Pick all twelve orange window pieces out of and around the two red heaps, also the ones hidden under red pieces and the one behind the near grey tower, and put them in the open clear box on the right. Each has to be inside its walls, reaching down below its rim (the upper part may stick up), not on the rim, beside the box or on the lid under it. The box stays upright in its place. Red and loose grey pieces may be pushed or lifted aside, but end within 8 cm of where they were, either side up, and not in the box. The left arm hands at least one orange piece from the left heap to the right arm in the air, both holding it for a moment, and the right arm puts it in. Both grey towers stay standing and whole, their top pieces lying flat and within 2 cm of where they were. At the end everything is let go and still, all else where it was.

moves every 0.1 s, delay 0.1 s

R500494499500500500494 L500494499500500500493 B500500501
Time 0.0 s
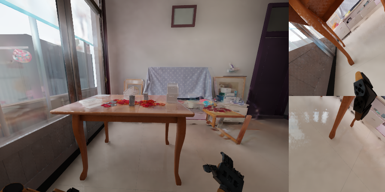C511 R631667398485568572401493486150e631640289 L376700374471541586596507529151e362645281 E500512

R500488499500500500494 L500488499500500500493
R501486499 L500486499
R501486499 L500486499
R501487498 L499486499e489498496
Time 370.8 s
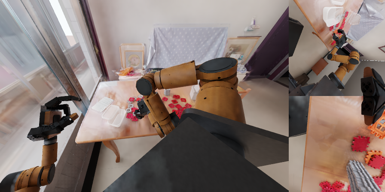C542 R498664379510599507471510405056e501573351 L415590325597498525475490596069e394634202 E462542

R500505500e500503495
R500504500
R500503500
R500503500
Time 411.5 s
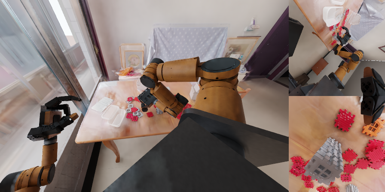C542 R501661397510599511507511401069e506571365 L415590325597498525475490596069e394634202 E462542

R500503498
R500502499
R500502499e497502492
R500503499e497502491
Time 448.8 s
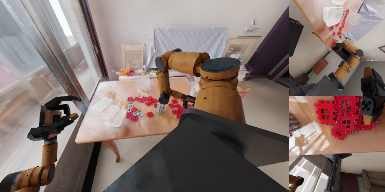C542 R603666373481586452433524570069e529561397 L415590325597498525475490596069e394634202 E462542

R500505499
R497503504
R493501509
R493501509
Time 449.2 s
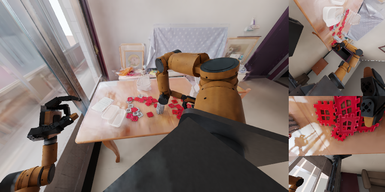C542 R602667374481586452433525570069e529563397 L415590325597498525475490596069e394634202 E462542

R494501508
R496501507
R496501505
R498495503
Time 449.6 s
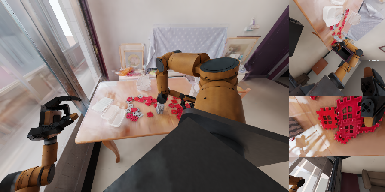C542 R600667377481586452433525570068e530562398 L415590325597498525475490596069e394634202 E462542

R499489501
R501488504
R503490508
R504490509
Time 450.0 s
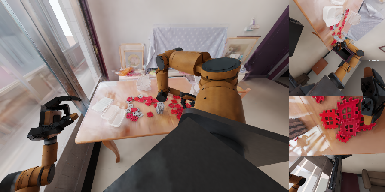C542 R600662379481586452433524570069e531558398 L415590325597498525475490596069e394634202 E462542

R504490509
R504491509
R504491509
R503490509
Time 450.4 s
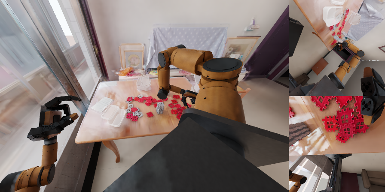C542 R602658383481586452433524570069e533554400 L415590325597498525475490596069e394634202 E462542

R503490509
R504490509
R504491509
R503491509
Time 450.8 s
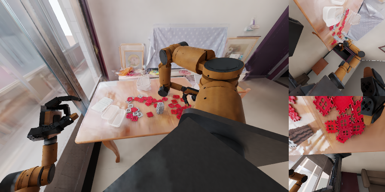C542 R603653387481586452433524570069e535550401 L415590325597498525475490596069e394634202 E462542

R503490509
R504490509
R504491509
R504491509
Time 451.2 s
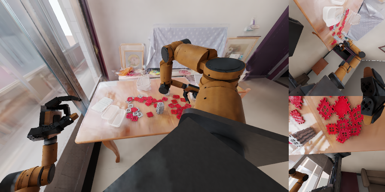C542 R605649390481586452433524570069e538547402 L415590325597498525475490596069e394634202 E462542

R504490510
R503490510
R503491509
R502489505
